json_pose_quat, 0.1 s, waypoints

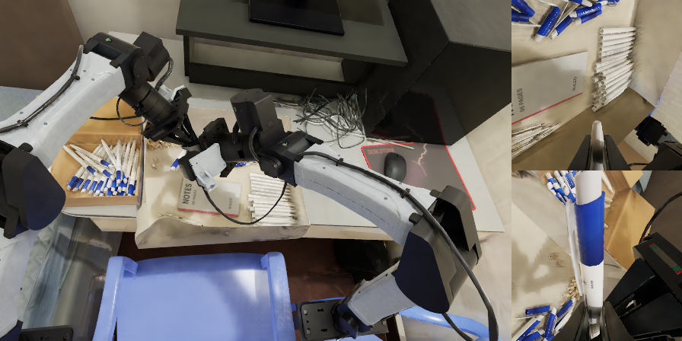R 341 11 174, 30 77 -56, 51 36 78, 11. L 377 5 151, -25 -67 -69, 6 -73 68, 8. Camera 5 0 715, 46 -20 -87, -10 -98 18
{"right": {"position": [0.341, 0.011, 0.174], "rotation": [0.002, 0.313, 0.826, 0.469], "gripper": 0.011}, "left": {"position": [0.377, 0.005, 0.151], "rotation": [0.368, 0.920, -0.017, -0.130], "gripper": 0.008}}

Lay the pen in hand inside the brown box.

{"right": {"position": [0.344, 0.009, 0.178], "rotation": [0.005, 0.317, 0.823, 0.472], "gripper": 0.024}, "left": {"position": [0.374, 0.009, 0.158], "rotation": [0.359, 0.925, -0.017, -0.122], "gripper": 0.000}}
